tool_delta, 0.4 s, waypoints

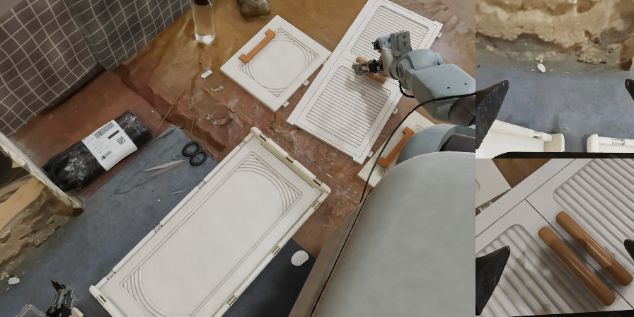R 411 1135 782, -14 79 60, 96 -4 28, 101. L -435 960 60, -64 58 50, 62 0 79, 101. Camera 1204, 0 93 37, 100 0 0

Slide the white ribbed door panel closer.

R504499515497501503492
